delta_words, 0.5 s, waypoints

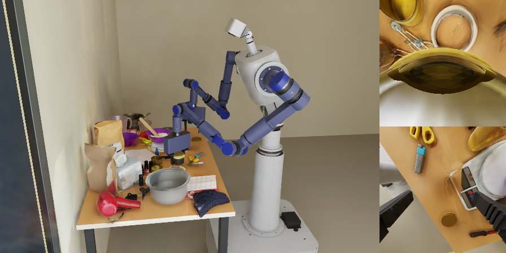R 16 768 2039, -4 99 -12, -93 1 37, 81. L -65 810 1690, 0 100 0, 77 0 64, 64. Camera 902, 0 34 94, 100 0 0

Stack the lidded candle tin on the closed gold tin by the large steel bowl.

R right 0 tipaway 0 open 1 L left 102 near 67 ccw 3 close 10
